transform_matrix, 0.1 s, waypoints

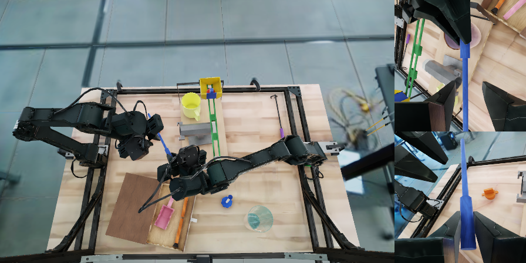R -48 108 243, 65 63 -42, 46 -77 -45, 13. L -5 163 282, 10 -54 -83, -34 77 -54, 30. Camera -304 5 1036, 40 1 -92, -1 -100 -2
right matrix: 0.612 0.455 0.647 -0.048 -0.100 -0.766 0.634 0.108 0.785 -0.453 -0.423 0.243; gripper: 0.013
left matrix: -0.937 -0.336 0.096 -0.005 -0.332 0.770 -0.544 0.163 0.109 -0.542 -0.834 0.282; gripper: 0.030

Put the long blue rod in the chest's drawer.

right matrix: 0.615 0.453 0.646 -0.048 -0.103 -0.766 0.635 0.108 0.782 -0.457 -0.424 0.243; gripper: 0.000
left matrix: -0.938 -0.335 0.095 -0.003 -0.331 0.773 -0.542 0.157 0.108 -0.540 -0.835 0.274
